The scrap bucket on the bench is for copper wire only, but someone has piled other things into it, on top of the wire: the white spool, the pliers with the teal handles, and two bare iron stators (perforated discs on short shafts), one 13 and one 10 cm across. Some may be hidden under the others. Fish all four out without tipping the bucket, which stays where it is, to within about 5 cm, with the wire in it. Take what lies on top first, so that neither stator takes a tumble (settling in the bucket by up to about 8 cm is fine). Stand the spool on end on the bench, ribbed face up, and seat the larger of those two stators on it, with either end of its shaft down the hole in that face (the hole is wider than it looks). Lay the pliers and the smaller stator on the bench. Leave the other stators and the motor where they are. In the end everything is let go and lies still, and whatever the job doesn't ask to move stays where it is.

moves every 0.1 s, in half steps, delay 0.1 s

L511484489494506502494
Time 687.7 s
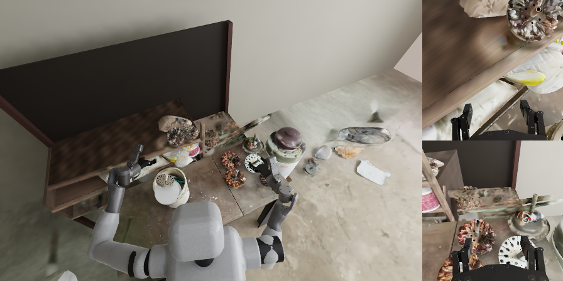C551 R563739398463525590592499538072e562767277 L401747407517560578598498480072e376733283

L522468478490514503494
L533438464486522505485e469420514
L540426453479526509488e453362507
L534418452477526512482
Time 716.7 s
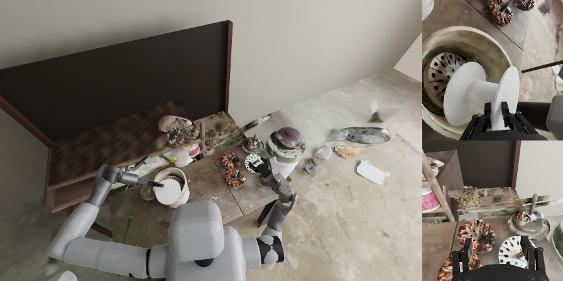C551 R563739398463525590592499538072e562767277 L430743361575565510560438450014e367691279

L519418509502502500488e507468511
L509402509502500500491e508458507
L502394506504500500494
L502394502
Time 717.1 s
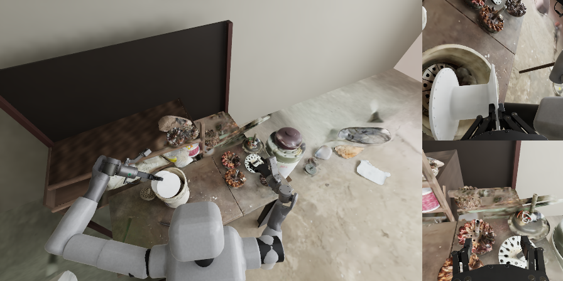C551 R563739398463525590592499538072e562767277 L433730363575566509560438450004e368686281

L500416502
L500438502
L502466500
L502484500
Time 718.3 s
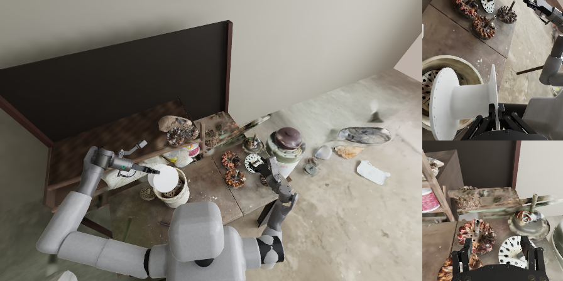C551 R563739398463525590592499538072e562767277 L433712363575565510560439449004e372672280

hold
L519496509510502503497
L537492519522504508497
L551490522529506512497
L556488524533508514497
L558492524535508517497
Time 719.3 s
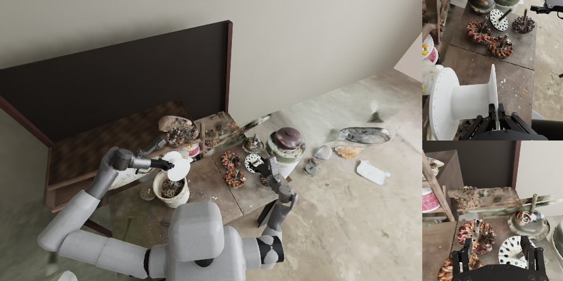C551 R563739398463525590592499538072e562767277 L452710374564570533563476426004e373670283

L557524522531510520497
L553530522530508522497
L553532520528508522497
L551540518528510524497
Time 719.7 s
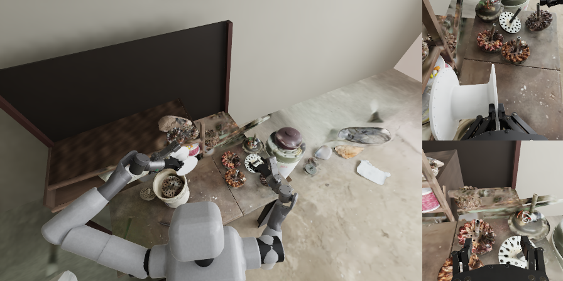C551 R563739398463525590592499538072e562767277 L461714379557570544561500421004e376667287

L549544520528510524497
L547552517526508526497
L545556515524508526497
L545560513524510528497e536500559
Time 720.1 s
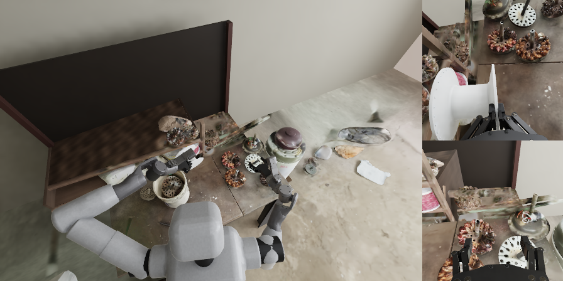C551 R563739398463525590592499538072e562767277 L470722384547569556555527421004e381663294

L539564515524508528497e539506565
L528542504513506515497
L526544502511506515497
L525554514518504523497
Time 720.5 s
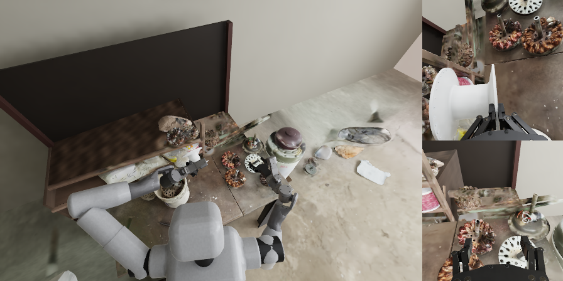C551 R563739398463525590592499538072e562767277 L478733386539567563544547423004e388663305

L524550502511506519497
L520550503511506519497
L517558513518504523497
L518556505511504519497e541524547
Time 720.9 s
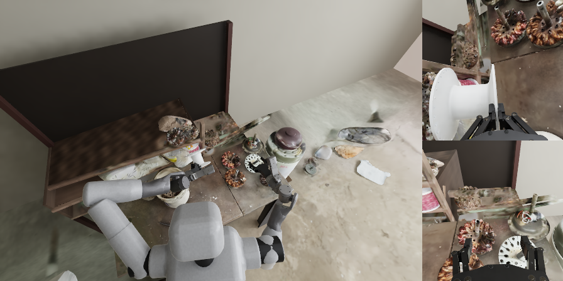C551 R563739398463525590592499538072e562767277 L482743389530564571533563430004e398663315

L514556503511504519497e539534547
L515558511516504523497
L516560501511504521497
L512560503511502521497
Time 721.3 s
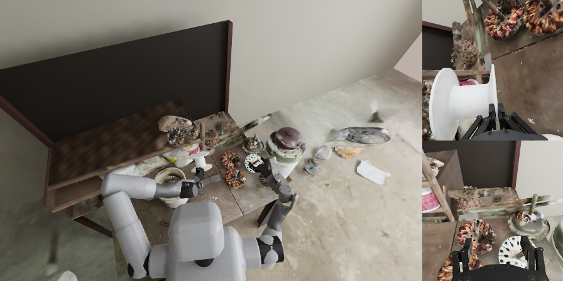C551 R563739398463525590592499538072e562767277 L485754390522561576521573435004e408669325

L508566507512502523497
L510566501509504521497e539562537
L506566502509502521497e532572532
L508570503511502521497
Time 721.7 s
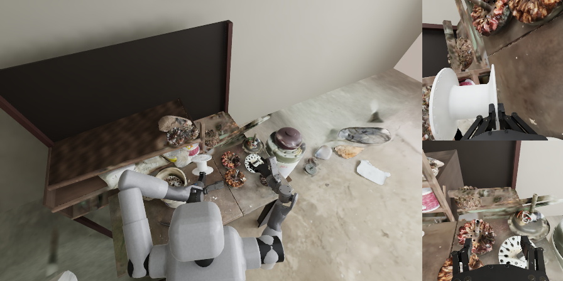C551 R563739398463525590592499538072e562767277 L486766391514558581507581441004e418677332

L508562499509504519497
L504554500505502512497
L502550504505500508497e509566511
L502548502504500504497e498568506
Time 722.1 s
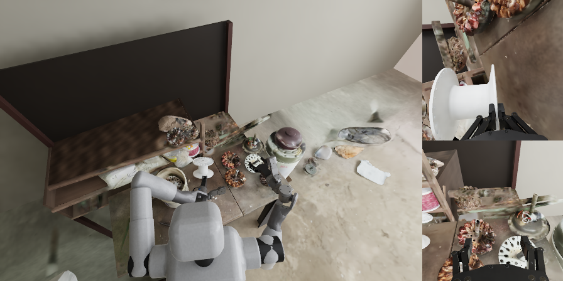C551 R563739398463525590592499538072e562767277 L487778392508554584497584446004e425688336

L500548498
L478534498500500500514
L458526495502500500507
L465526491500500500512e463532491
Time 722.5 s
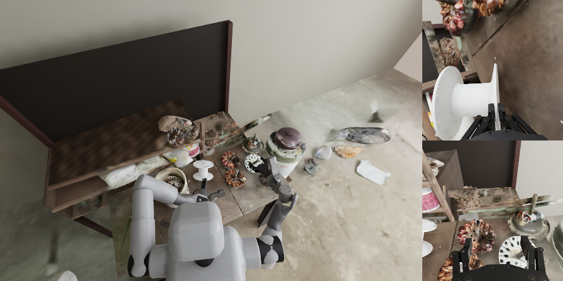C551 R563739398463525590592499538072e562767277 L485786391508554584496584447009e424697337

L487528489500500500506e474540494
L497530488498498500510
L501526492500500500507
L500526496500500500507
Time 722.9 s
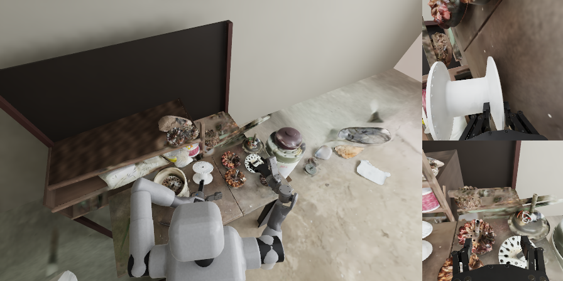C551 R563739398463525590592499538072e562767277 L482791389507554584496584446021e420703336

L500528496e492534495
L502512498e488528495
L498504498
L499496490496500500500
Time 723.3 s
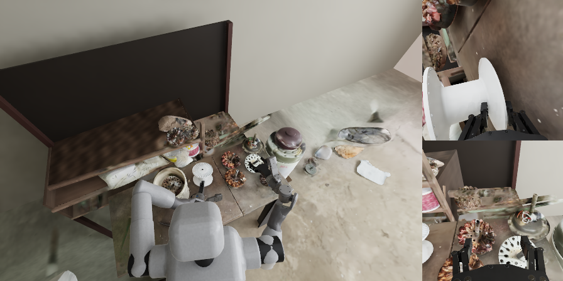C551 R563739398463525590592499538072e562767277 L482795389507554584495584446026e420707335

L498496476490500499500
L498492468482500501500
L498486466478500500500
L498464470480502501500
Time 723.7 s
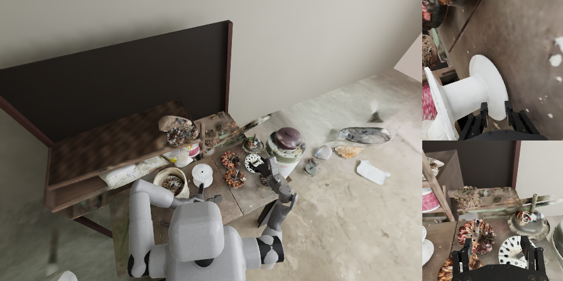C551 R563739398463525590592499538072e562767277 L481795383507563577495578437026e417703335

L498448470480502503500
L499420480480500501500
L503402488480500501500e495376480
L502388502488500501500e502368472
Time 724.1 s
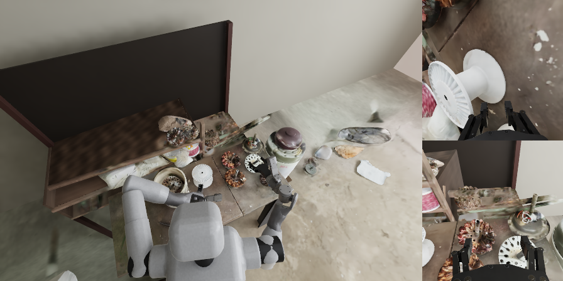C551 R563739398463525590592499538072e562767277 L480785376505576564494565424026e414689333

L505382510496502502500
L503430508
L501472508
hold
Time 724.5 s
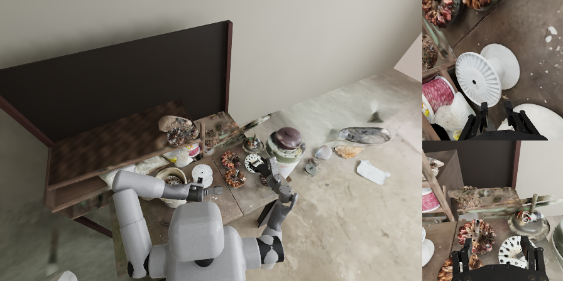C551 R563739398463525590592499538072e562767277 L481768377505579561494561421026e414671329

hold
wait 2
L492480499496498500500
L484458497492496501500
L474420502490494503505e496414450
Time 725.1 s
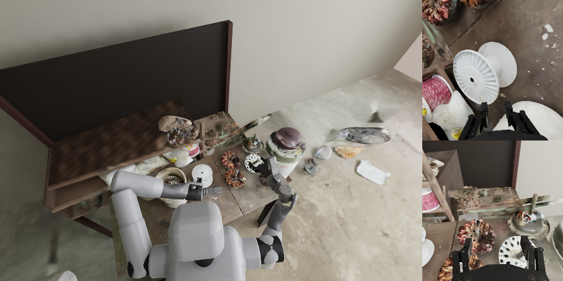C551 R563739398463525590592499538072e562767277 L479766376504581558494558419026e413668326

L468398502486492505505e499396430
L449386508488490505506
L437392505486488505500
L430428501488488505500e489438427
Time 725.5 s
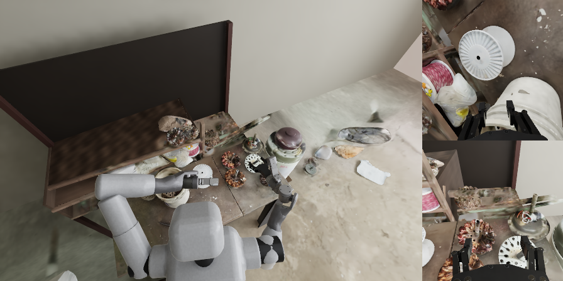C551 R563739398463525590592499538072e562767277 L471748374498588547497547412032e411652314

L430458503490490505500e490458443
L424476498490492505500
L454484501494494502500
L458508499494494502500
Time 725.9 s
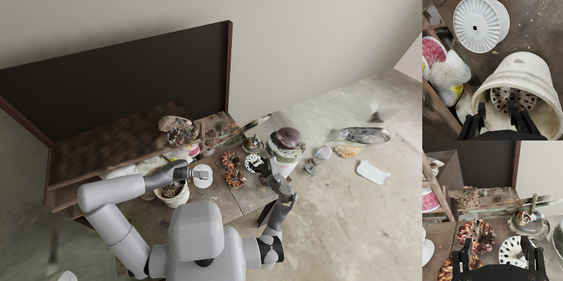C551 R563739398463525590592499538072e562767277 L458740373492592538501539408033e408645304

L446528496490494503500
L434536493486492505500
L458522495490494503500e471524508
L472530498492494501500e470534520
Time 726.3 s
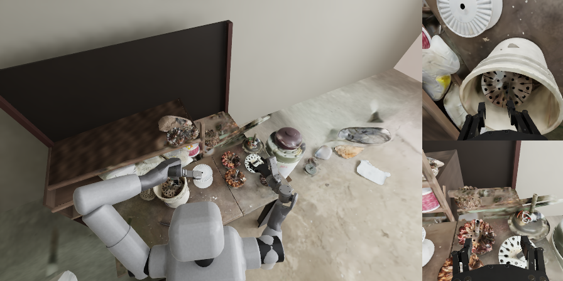C551 R563739398463525590592499538072e562767277 L448744372489594532503532405033e405645302

L480544497492496499500
L476546496492496501500
L480536499492496501500
L484528499494496502500e485526517
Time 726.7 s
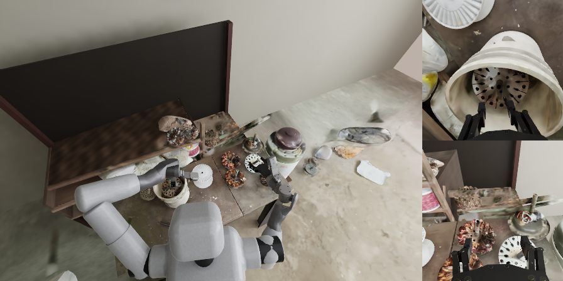C551 R563739398463525590592499538072e562767277 L443751371486595526505527404033e402650306

L490518499e483526513
L496516498
L496514500498500500500
L494516500496500500500
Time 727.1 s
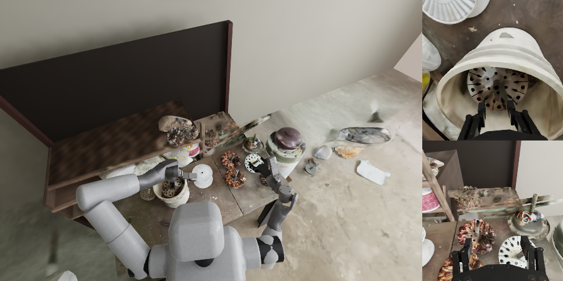C551 R563739398463525590592499538072e562767277 L440755371485596523507525403033e399654308

L492516499
L492514501498498502500e491518509
L492514501e489520511
L498512498496498500500
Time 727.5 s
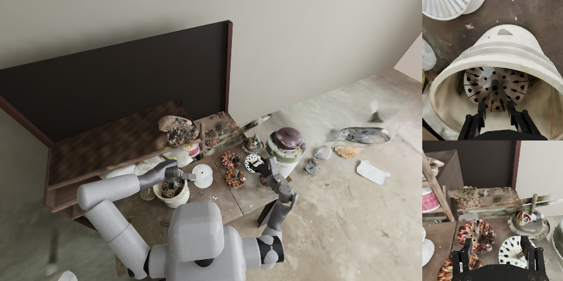C551 R563739398463525590592499538072e562767277 L438758371484596522507523403033e399656310

L500506500
hold
hold
hold
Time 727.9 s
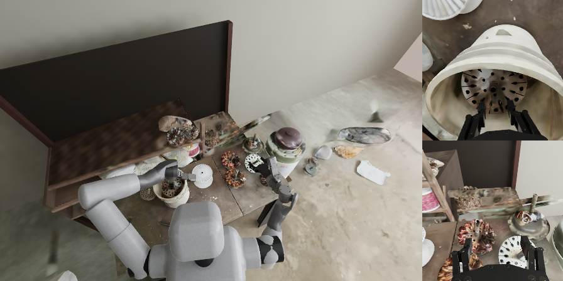C551 R563739398463525590592499538072e562767277 L438759371484597520508522403033e398658311

hold
L498520506
L493540510
L491556509
L491562511e486548525
L491550507e485544519
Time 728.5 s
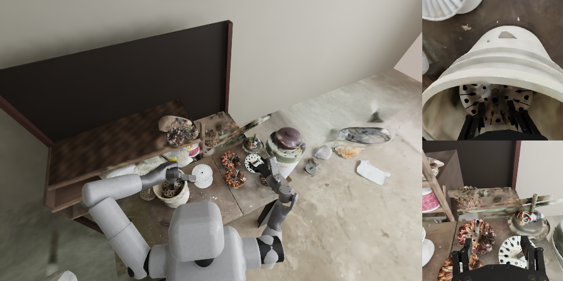C551 R563739398463525590592499538072e562767277 L437767373484596521508522403033e398662314

L496534504
L498514504502500498467
L500504504502500498467
L502500500500500498479
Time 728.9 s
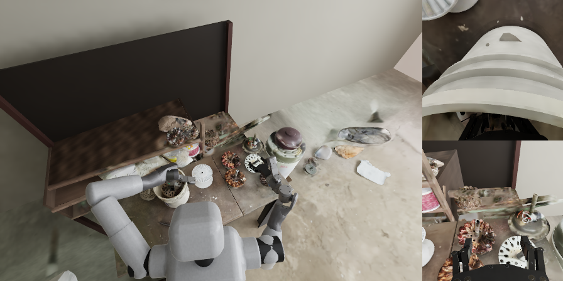C551 R563739398463525590592499538072e562767277 L436773374484597520508522403021e396668317

L502500500500500500485
L502500500500500500485
L502500502500500500485
L500480498
L498460494
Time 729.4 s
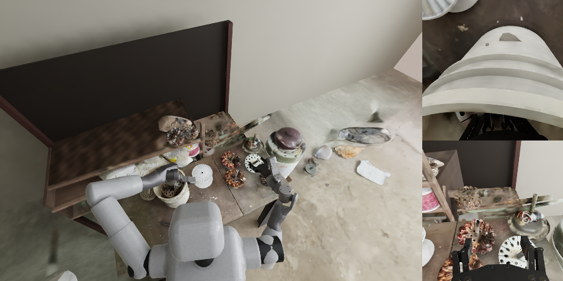C551 R563739398463525590592499538072e562767277 L436773373484597520508521403016e396667316

L498436496
L495418508506500500490
L495400510508500501490e491458457
L495386512506500500490e495456454
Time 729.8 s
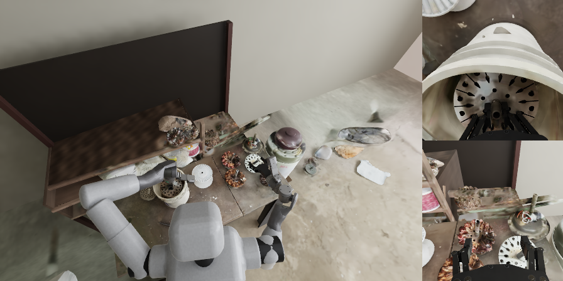C551 R563739398463525590592499538072e562767277 L436762371485597518508519402016e396661311

L501380514506500500490
L501380518508500501490
L499404518508500501490
L497428516508500501490
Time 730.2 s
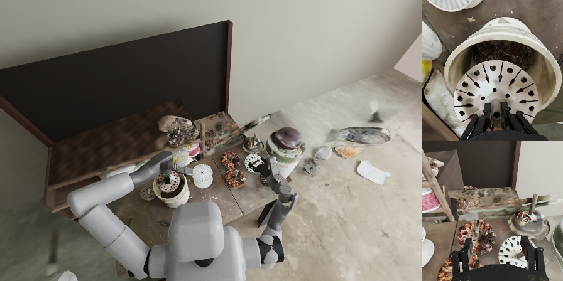C551 R563739398463525590592499538072e562767277 L436744370485597517508519402016e396653304

L497460512
L497478512
L497488510
L497488510
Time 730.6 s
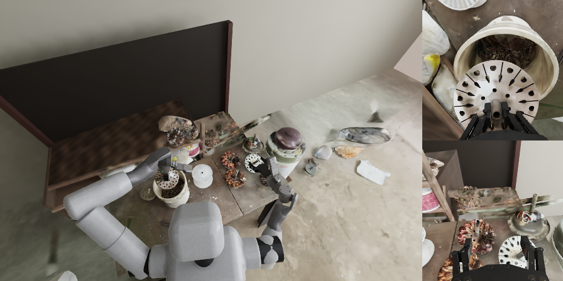C551 R563739398463525590592499538072e562767277 L436736371485597519508520402016e397649300

L497488510
L497488510
L499492508
L500494504
L500496502
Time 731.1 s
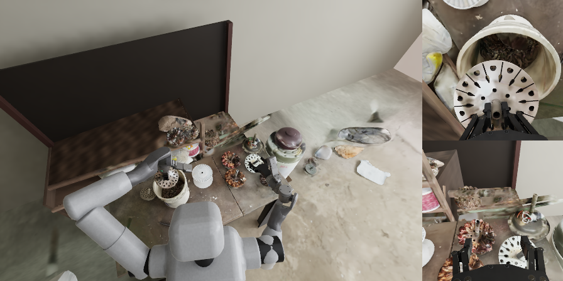C551 R563739398463525590592499538072e562767277 L435735372485597520508522403016e397649300

hold
hold
hold
L520496499498500498490
L540492501496500494490
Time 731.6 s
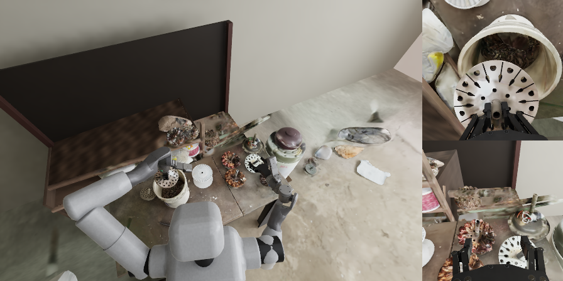C551 R563739398463525590592499538072e562767277 L436735372485597521508522403016e398649300

L560490498495500492490
L568490499495500492490
L564490497495500492490
L564490499495500490490
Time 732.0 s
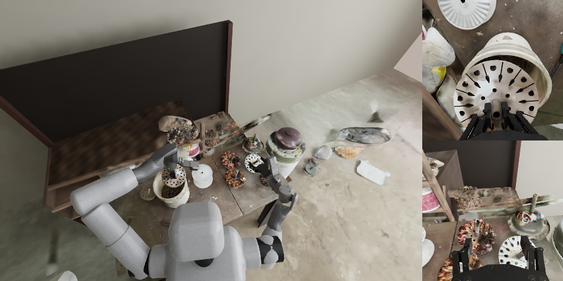C551 R563739398463525590592499538072e562767277 L448732372490598518509519402016e403648304

L570492499495500490490
L572494497495500490490e543488517
L572496497493500489490e547486515
L568496501495500492490
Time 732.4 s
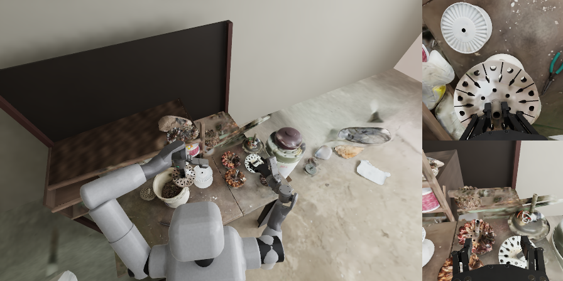C551 R563739398463525590592499538072e562767277 L462731371497599514511514402016e409648308

L570496503495500490490
L570512497493500487490
L570524497493500487490e532510526
L565528495493500487490e534508523
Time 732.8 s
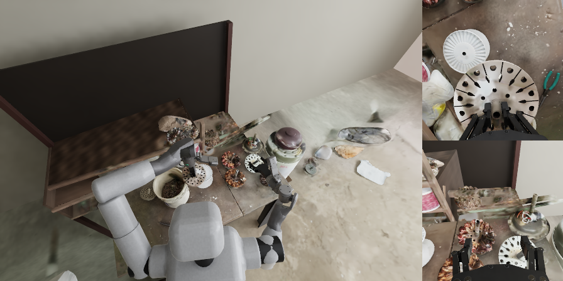C551 R563739398463525590592499538072e562767277 L474730372504599512512511401016e415648313

L542546497493502489490
L522564500493500487490
L519572493489500487490
L513566489489500489490
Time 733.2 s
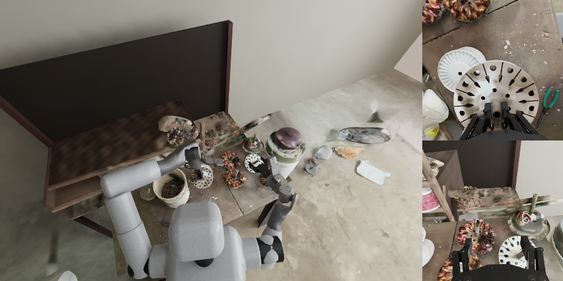C551 R563739398463525590592499538072e562767277 L484739373512599509512508401016e418652318

L507556492493500491490
L503546492495500492490e493516510
L503538490495500492490e496510506
L499532492494500496490
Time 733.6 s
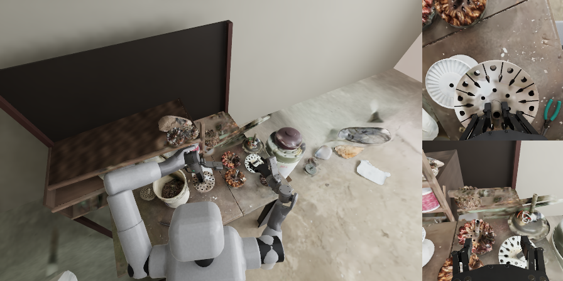C551 R563739398463525590592499538072e562767277 L485751372518598505512503401016e416658322

L500520494
L502516494
L502516496
L502518494496500496490
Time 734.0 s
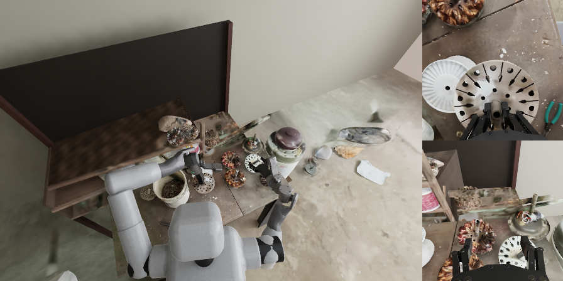C551 R563739398463525590592499538072e562767277 L485754372519598504512502401016e416660323

L503520492494500496490
L501520492494500496490
L500518494
L502510496
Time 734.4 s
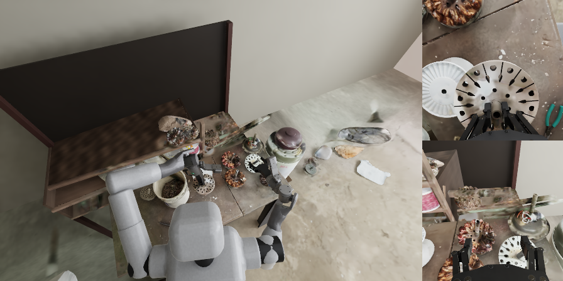C551 R563739398463525590592499538072e562767277 L485758372521598503512500401016e415661324

L502504494
L502502494
L502502496
L502502496
L502502494
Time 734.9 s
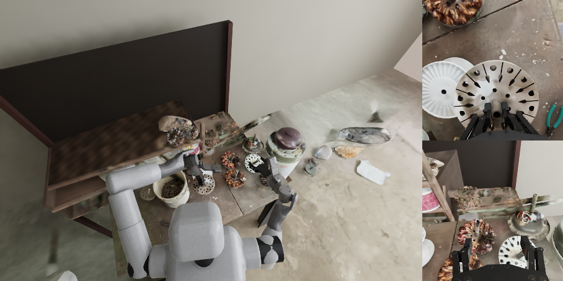C551 R563739398463525590592499538072e562767277 L485758372521598503512500401016e415662324

L502502494
hold
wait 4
L497504520
L493508538
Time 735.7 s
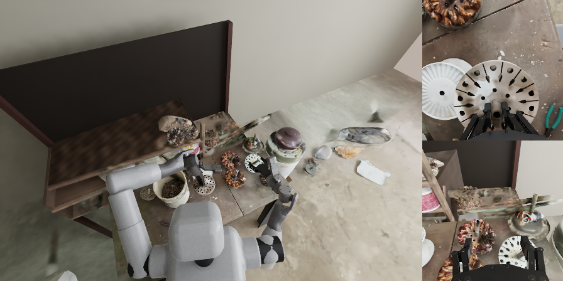C551 R563739398463525590592499538072e562767277 L485759371522598501512499401016e416662325

L487510563502498498490
L489512571
L489512567
L492510560
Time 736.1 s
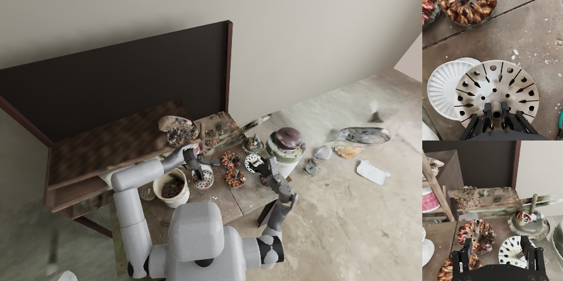C551 R563739398463525590592499538072e562767277 L483761383523597501512499401016e419666327

L492508550e513532519
L493508546e507532517
L499504536
L502502528
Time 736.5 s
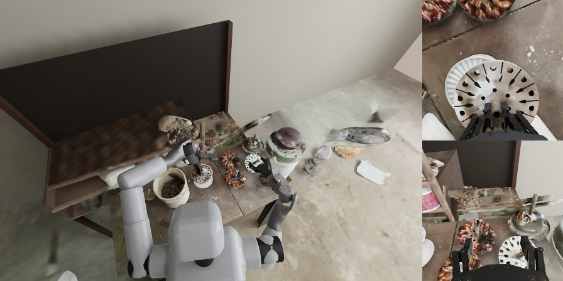C551 R563739398463525590592499538072e562767277 L481763392523597501512499401016e422671331

L501500518
L497502516
L499502516
L499502518e502516506
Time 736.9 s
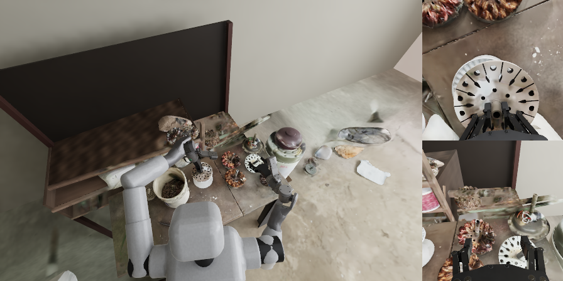C551 R563739398463525590592499538072e562767277 L481763395523597501512498401016e424673332

L499500518e500518506
L503498516
L503498516
L503498510
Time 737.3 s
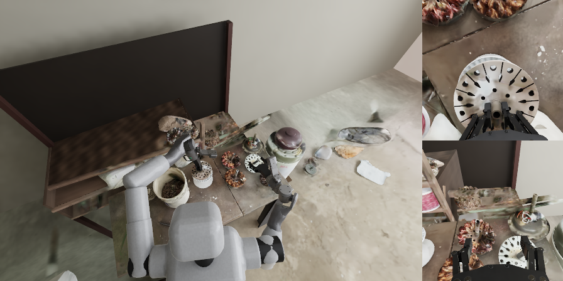C551 R563739398463525590592499538072e562767277 L480764399523597501512498401016e424676333

L502498504
hold
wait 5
L500500504
L500502506
